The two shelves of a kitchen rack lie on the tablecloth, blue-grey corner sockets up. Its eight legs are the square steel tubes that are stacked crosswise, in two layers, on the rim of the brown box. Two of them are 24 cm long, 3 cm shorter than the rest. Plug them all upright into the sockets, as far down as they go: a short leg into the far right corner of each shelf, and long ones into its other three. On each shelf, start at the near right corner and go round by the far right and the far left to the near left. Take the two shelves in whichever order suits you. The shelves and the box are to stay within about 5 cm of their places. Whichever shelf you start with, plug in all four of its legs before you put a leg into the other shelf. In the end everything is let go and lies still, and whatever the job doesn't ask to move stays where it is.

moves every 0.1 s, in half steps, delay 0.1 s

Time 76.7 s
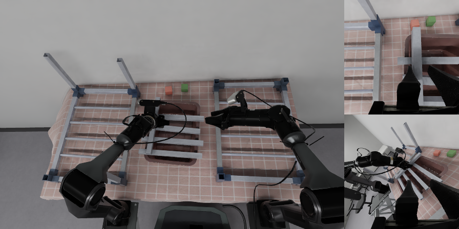C565 R518674323412542524547560565048 L464708340507587548599500486037

R445534499517482490500 L493514503499500502470
R432544500521476487500 L493514503499500502481
R428548499523476487500 L493492488499502502481
R426548498525476488500 L492470476499502502481
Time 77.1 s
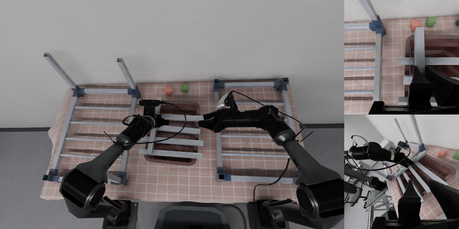C565 R510679322413545519543552574044 L463708340506587549599500487020

R425548497526478486500 L491456467
R425548497526478486500 L492444466
R426548496528478487500 L498442464
R427548494528478487500 L501440467
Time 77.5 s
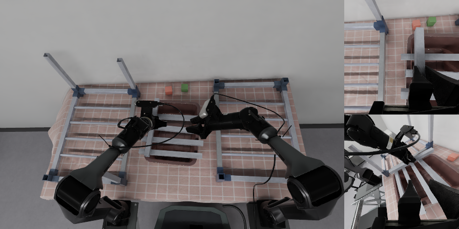C565 R498687321414549513535538585044 L461703336505588548599501487020

R425548493531478487500 L488444468498502503490
R424548492531478487500 L475452469497504508490
R425548490533478486500 L450472474493508517490
R425548490533478486500 L431490480490510525490
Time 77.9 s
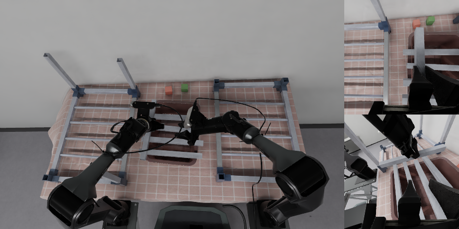C565 R487694318416554511526521594044 L458697331503589546599504486020

R426548488535478488500 L418502485489512531490
R427548487535480488500 L412510487488514533490
R450534492523486491500 L407508490488518533490
R472518498512494496500 L406506492489520534490
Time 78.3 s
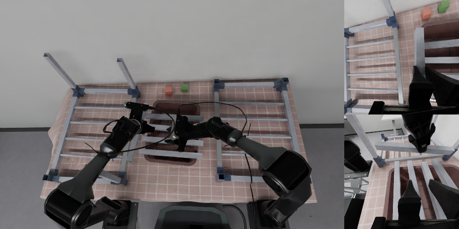C565 R475702316419557511515502599044 L446698329492591540596517480020

R487506501 L408500493489522534490
R493504503 L408498493489522534490
R496504502 L406496492488522533490
R496504502 L406494489488522533490
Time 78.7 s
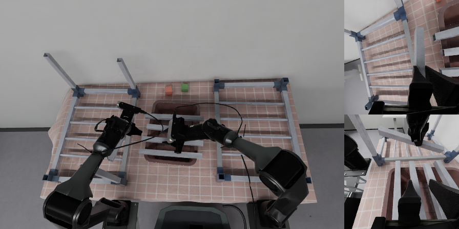C565 R473703316419558511513499599044 L432700329481591536589531468020

R496504502 L407492483486522532490
R497504501 L407492480486522532490
L408492476484520530490
L410492473485520529490
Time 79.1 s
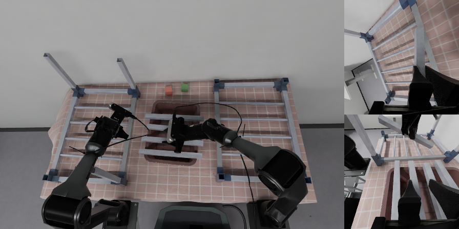C565 R473703316419558512513499599044 L417700327470590532579542455020

L411490471485520529490
L412488469484518528490
L414486470485518526490
L415486469485520526490
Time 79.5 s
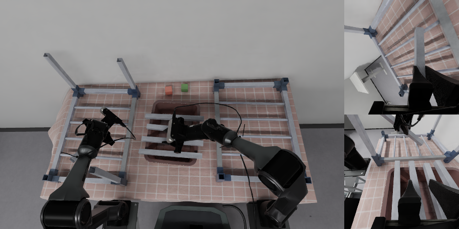C565 R473703316419558512513498599044 L402700322460588526567547444020

L417486466485520526490
L418486464483520525490
L419484462483520525490
L420482461482522524490
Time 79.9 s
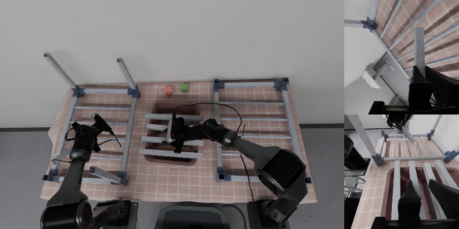C565 R473703316419558512513498599044 L389699316452585522556549433020

L422480459482522524490
L422480459479522524490
L423478457476524525490
L424478456473524525490
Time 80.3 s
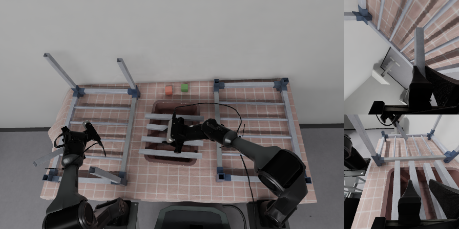C565 R473703316419558512513498599044 L376698310445581518542546422020

L426476452469526525490
L427476451465526522490
L431472448463528523490
L433472450461528522490
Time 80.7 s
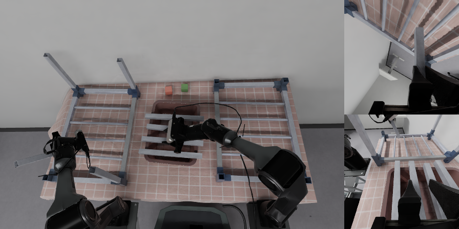C565 R473703316419558512513498599044 L364696302438578512527536411020

L435466453459528521490
L437462457459528521490
L438454463459528521490
L439452468462526520490
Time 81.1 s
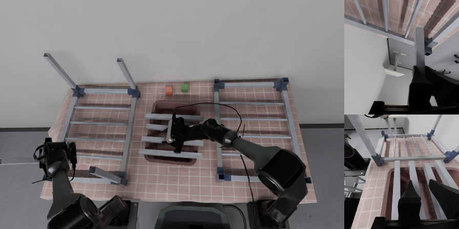C565 R473703316419558512513498599044 L354693293432573505511517402020

L456462480471518514490
L462468481473516511490
L465472481474514509490
L466474479474514509490
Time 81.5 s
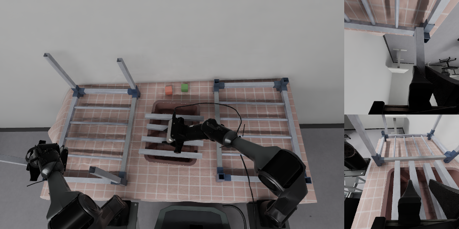C565 R473703316419558512513498599044 L347689289428570501500501400020

L472478484478510507490
L477484487481508507490
L482488488483508503490
L484492484482506502490
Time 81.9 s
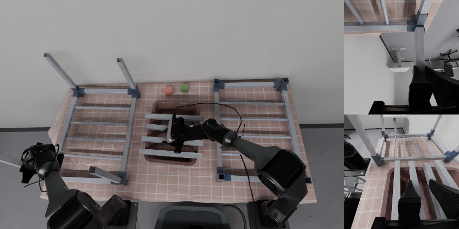C565 R473703316419558512513498599044 L343687287427568497494490401020

L484492484482506502490
L484492484482506502490
L484492484482506502490
L487490487486504503490
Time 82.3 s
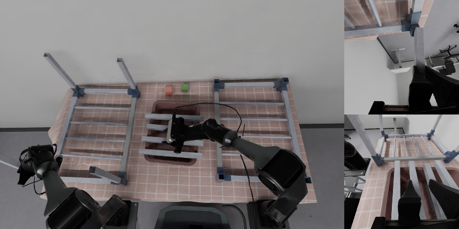C565 R473703316419558512513498599044 L341688285427568494491482402020

L491488492493502503490
L495486494
L495488497
L495488497
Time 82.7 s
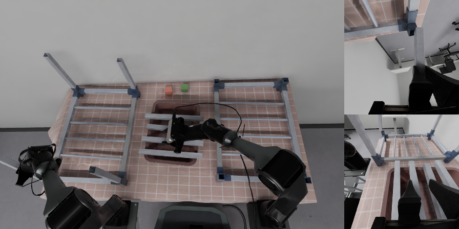C565 R473703316419558512513498599044 L340688284427568493490479403020

L495488497
L497488498
L497492498
L498494499
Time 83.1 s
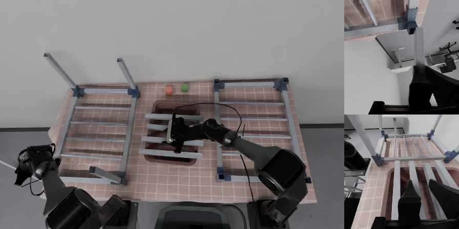C565 R473703316419558512513498599044 L340687284426567493489478403020

hold
hold
hold
hold
hold
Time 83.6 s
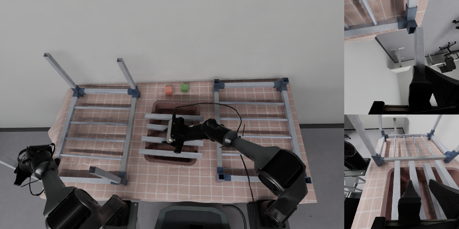C565 R473703316419558512513498599044 L340687284426567493489478403020

hold
L501504496
L501508491501500498490
L498514496
L499522502
L498528506
L500534507
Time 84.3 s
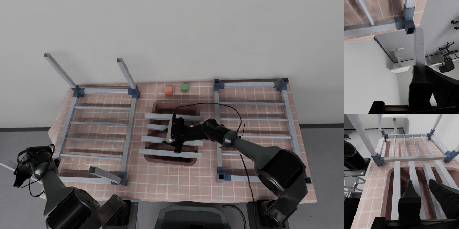C565 R473703316419558512513498599044 L339688283426567492490477403020

L500532507
L500526507
L497522512
L495522518
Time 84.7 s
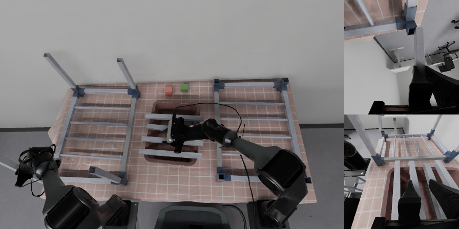C565 R473703316419558512513498599044 L339689283425566492490477403020

L493522524
L491520530
L493518532
L495514533503500495490
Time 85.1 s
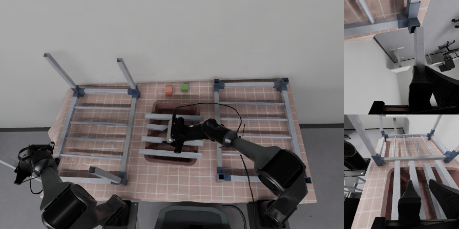C565 R473703316419558512513498599044 L337690285425566491490475404020

L496512534505500496490
L499510533507502497490
L504512522512502501490
L508512510515500506490
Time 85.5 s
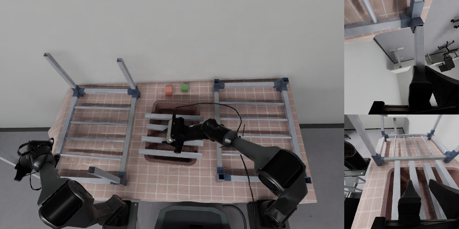C565 R473703316419558512513498599044 L336691288426566490491475404020

L515516496521502512490
L520518485528502516490
L516514491523504513490
L515514488522502510490
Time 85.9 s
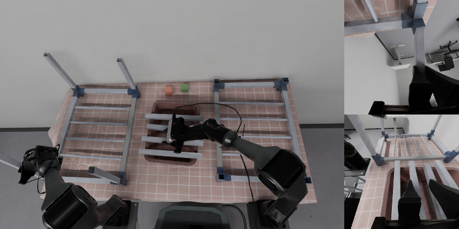C565 R473703316419558512513498599044 L338692286421561495492482402020

L515514486519502508490
L515514486517502507490
L515512486514500507490
L515512488514500507490
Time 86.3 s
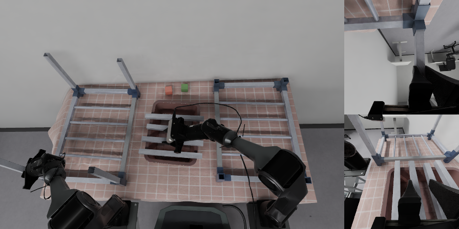C565 R473703316419558512513498599044 L339692283417556502491491401020

L515512486513500506490
L512514489511500502490
L513514487511500502490
L515516486509500504490
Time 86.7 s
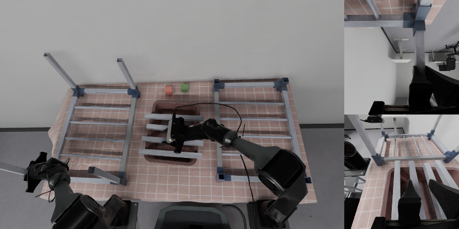C565 R473703316419558512513498599044 L341693282415552505491496400020

L513516487508500503490
L511516491
L509516494
L508514496
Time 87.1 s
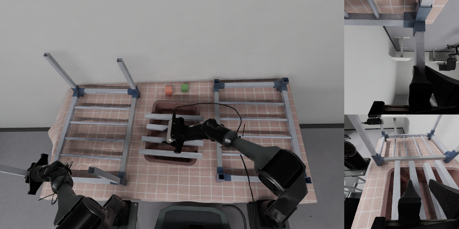C565 R473703316419558512513498599044 L342693281413549508491500400020

L508514496
L509514494
L508514496
L505514496
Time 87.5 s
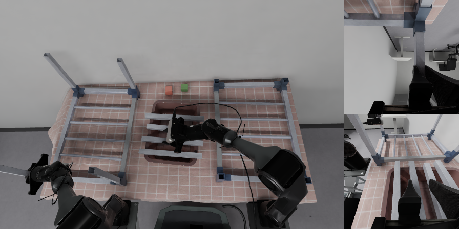C565 R473703316419558512513498599044 L342693281413549508491500400020

L504512498
L504510498
L503506499
L502504501
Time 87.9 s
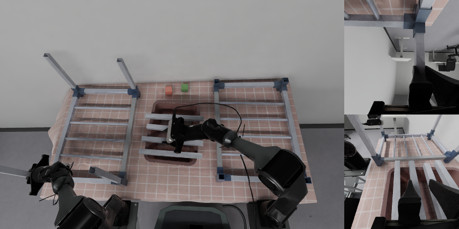C565 R473703316419558512513498599044 L342694280414550507492500400020

hold
hold
R474514499 L500506500
R448528498500498500500 L500512500
R451524501 L500512500
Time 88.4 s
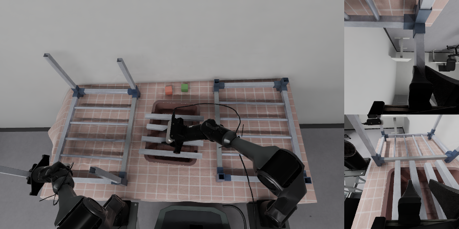C565 R471705315419558511513499599044 L343694280414550508491500400020

R449524507 L499514502
R446524512 L499516502
R451522512 L497510501502500501531
R462516510 L497508501501498498531
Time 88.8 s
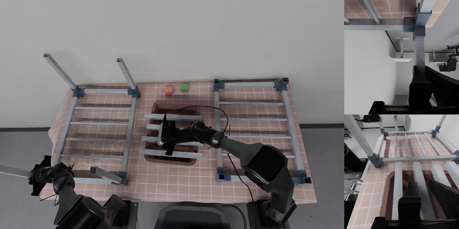C565 R463711315420559510512500599044 L343696280414550508491500400022

R477504509 L497506501501498498524
R487496508 L495494504503498502505
R494494505502500501460 L512488501502506504500
R497494505502500501460 L528486495501514503500
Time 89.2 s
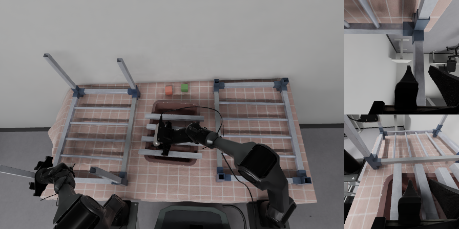C565 R460713316420559510512500599037 L344698279415552507491499400049

R497492505502500501471 L542484492501520503500
R497492505502500501481 L547482491499522502500
R497494505502500501481 L532484495499514502500
R498494503502500501481 L516488498501506503500
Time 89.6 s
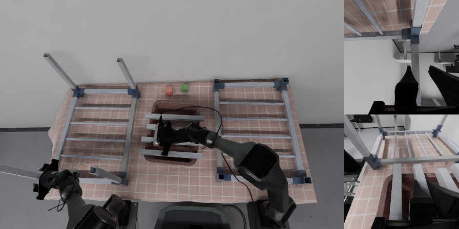C565 R459713316420558510512499599020 L350697278416552516481499402049

R520482499 L502488501
R537472496 L497488501
R535472495 L496486502
R537468496 L496486502
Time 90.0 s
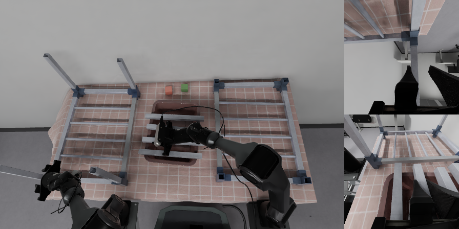C565 R461712316420559511512498599020 L352698277416552516480498402049

R535470495 L496488502
R534472492 L496490502
R525476495 L497492501
R521480495 L497492501
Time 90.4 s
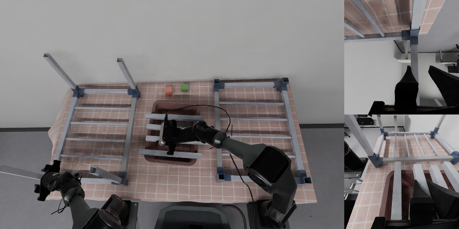C565 R466708316420559511512498599020 L352697277416552517480499402049

R521482495 L497494501
R523482494 L497496501
R523480494
R522480496
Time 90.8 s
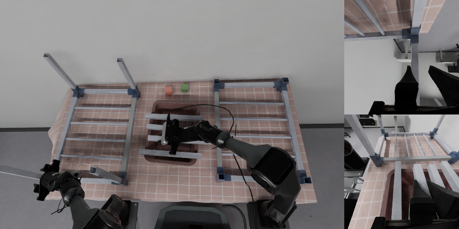C565 R468707315420559511512498599020 L351696278416551517480499402049

R521480495
R516484494
R511488495
R508490496
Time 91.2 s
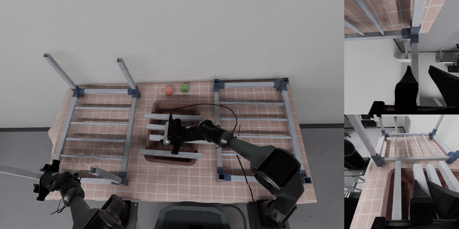C565 R470705315420559511512498599020 L351696278416551517480499402049

R508490496
R508490496
R507490497
R507494497
R504496498
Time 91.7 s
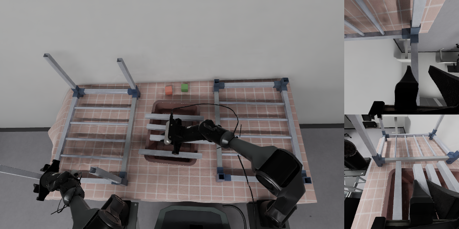C565 R471704315419558511512498599020 L351696277416551517480499402049

hold
hold
R517492500497504498490
R536486500493508500490
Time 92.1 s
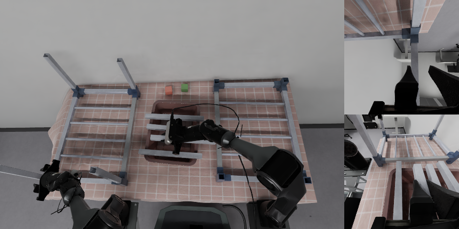C565 R472704315419558510512499599020 L351696277416551517480499402049

R559482502483516500490
R572482505476524503490
R576486506471530504490
R576488506468532505490
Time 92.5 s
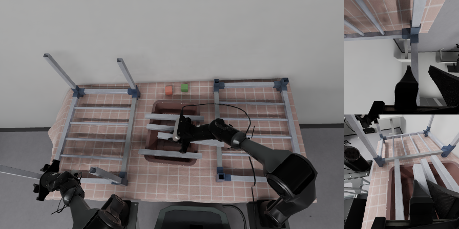C565 R481700315420559513521508597020 L351696277416551517480499402049

R573488503467534506490
R571488502466534508490
R569490498466534508490
R569490498467534509490
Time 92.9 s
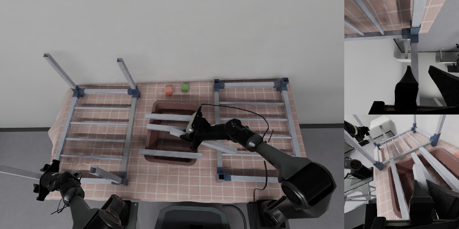C565 R494698316421558518539526588020 L351696277416551517480499402049

R568490496467534509490
R567488494469534510490
R565488493469534510490
R565490493469534510490
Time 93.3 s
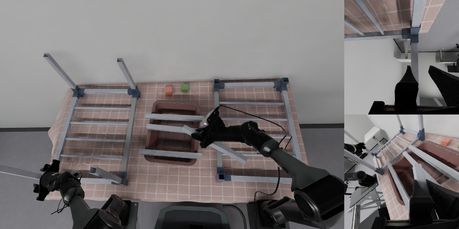C565 R505695315422557523553544572020 L351696277416551517480499402049

R565490493469536510490
R563490492471536511490
R563492492469536513490
R562492491469536513490
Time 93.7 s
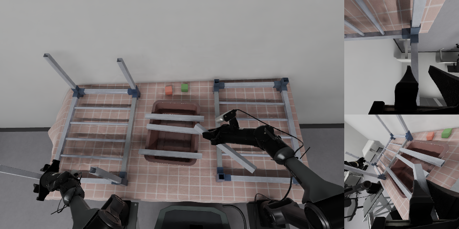C565 R517693314423557530563558551020 L351696277416551517480499402049

R562494491472536513490
R560494490472536513490
R559494492472538513490
R557494490472538513490
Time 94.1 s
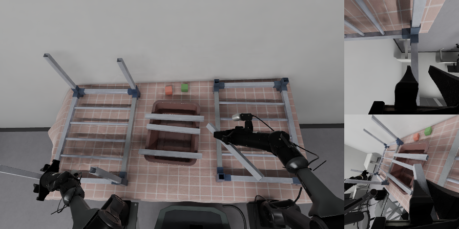C565 R527691313426556538567569528020 L351696277416551517480499402049

R557496490474538514490
R557498490474538514490
R556500489474538514490
R556500489474538514490
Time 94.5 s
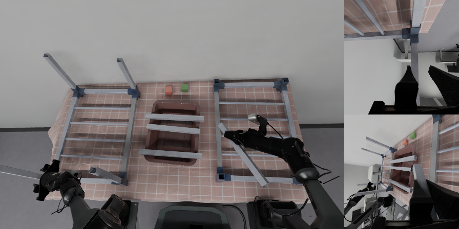C565 R537690311431557546565576503020 L351696277416551517480499402049

R554500488475540515490
R554500488475540515490
R553500490475540515490
R553502490475540515490
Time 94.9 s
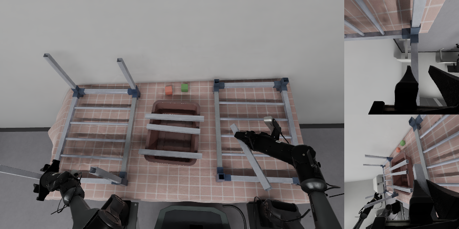C565 R546689309438558553556580479020 L351696277416551517480499402049

R552502487475540515490
R552502487478540514490
R551502486478542514490
R551504486478542514490
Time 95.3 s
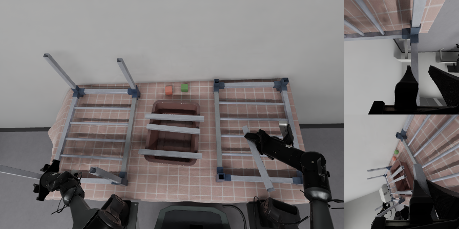C565 R555688307446560560542580458020 L351696277416551517480499402049

R552504487478542514490
R552504487478542514490
R551504486478542514490
R551502486481542514490
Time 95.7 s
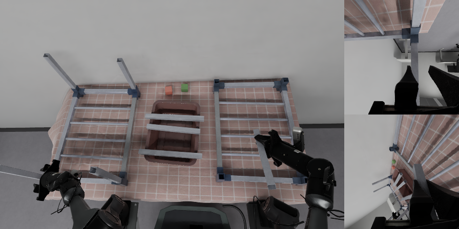C565 R563689305456563564524577440020 L351696277416551517480499402049

R552500487481544514490
R554498488484544513490
R555496487484544513490
R555496487485544512490
